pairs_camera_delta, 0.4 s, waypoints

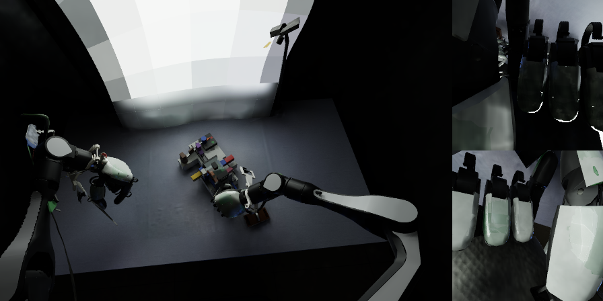R 30 164 915, 24 50 83, 91 -41 -2, 9, tips 51 91 63, 56 59 68, 21 75 0, 32 74 -16, 44 72 -32. L -352 163 768, 14 99 7, 64 -15 75, 24, tips 37 -97 67, 39 -52 73, 15 -76 5, 31 -74 -7, 46 -73 -20. Camera 953, 0 -45 -89

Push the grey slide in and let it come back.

R: position x=-1 y=-5 z=+1 rotation rx=+1.9 ry=+0.1 rz=+0.9 grip=-2 | L: position x=+0 y=+0 z=+0 rotation rx=-0.1 ry=-0.1 rz=+0.0 grip=+6 thumb thumb_x=+0 thumb_y=+1 thumb_z=+0 index index_x=+0 index_y=+0 index_z=+0 middle middle_x=+0 middle_y=+0 middle_z=+0
